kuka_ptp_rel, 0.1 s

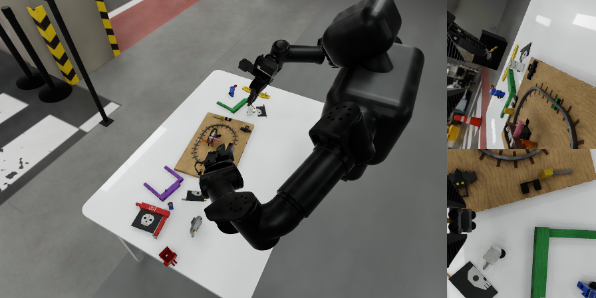R joints -35 -48 39 -97 -130 50 -81, 454 -245 160, 26 -4 -97, -12 -99 1, 26. L joints -58 71 -93 -108 -112 -2 26, 396 105 207, 25 -87 -43, 87 40 -29, 22. Camera 49 745 1082, 31 -55 -78, -87 -50 0

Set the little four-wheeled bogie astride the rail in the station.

R: PTP_REL {A1 1.21, A2 0.00, A3 -1.03, A4 -1.69, A5 -1.01, A6 -1.77, A7 0.63}
R: GRIP(0.0)
L: PTP_REL {A1 1.44, A2 0.68, A3 -0.30, A4 -0.29, A5 1.44, A6 2.51, A7 -0.06}
L: GRIP(23.0)
